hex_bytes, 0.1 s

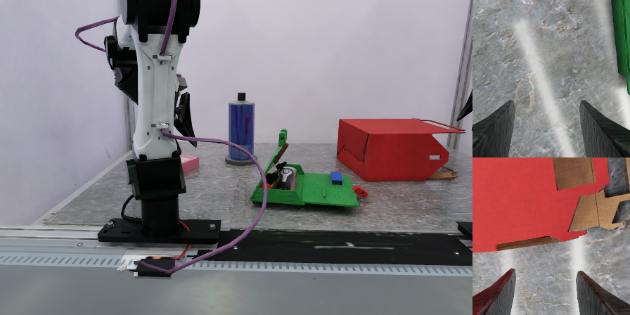R 563 138 854, -31 66 68, 83 54 -13, 40. L -114 183 785, 56 69 45, 82 -44 -35, 43. Camera 300, 0 26 96, 100 0 0

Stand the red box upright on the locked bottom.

7D98197FE8888268728938197647F48428648837EC
